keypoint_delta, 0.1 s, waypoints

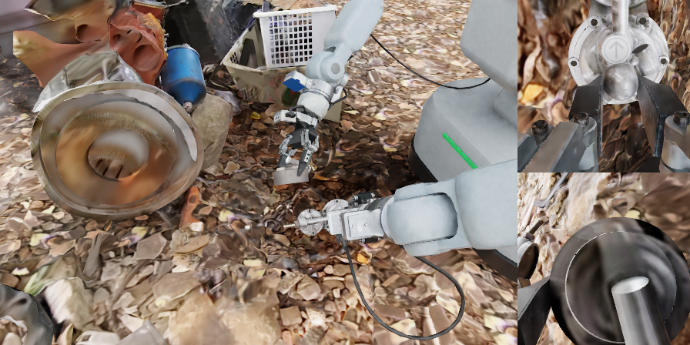R 70 642 780, -33 53 -78, -49 61 62, 83. L 181 630 629, -15 69 70, -14 -72 68, 21. Camera 792, 0 63 78, 100 0 0

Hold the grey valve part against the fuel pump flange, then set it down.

R474505494467586563500500530 L502499545516566429511525451
